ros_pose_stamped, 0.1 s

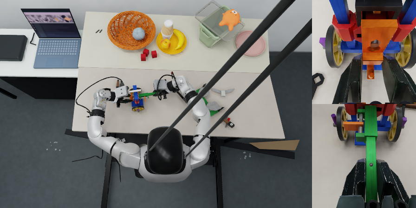R 334 45 80, -14 75 -65, 98 18 0, 11. L 312 173 65, 14 -75 -65, -98 -18 0, 22. Camera -37 39 1046, 31 0 -95, 1 -100 1
right_pose: {position: {x: 0.3342, y: 0.0450, z: 0.0800}, orientation: {x: -0.582, y: -0.697, z: -0.268, w: 0.321}}
right_gripper: {position: 0.0109}
left_pose: {position: {x: 0.3116, y: 0.1731, z: 0.0651}, orientation: {x: 0.698, y: -0.580, z: 0.324, w: 0.268}}
left_gripper: {position: 0.0217}

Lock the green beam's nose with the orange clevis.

right_pose: {position: {x: 0.3341, y: 0.0452, z: 0.0801}, orientation: {x: -0.582, y: -0.697, z: -0.268, w: 0.322}}
right_gripper: {position: 0.0000}
left_pose: {position: {x: 0.3115, y: 0.1693, z: 0.0640}, orientation: {x: 0.698, y: -0.581, z: 0.322, w: 0.268}}
left_gripper: {position: 0.0000}
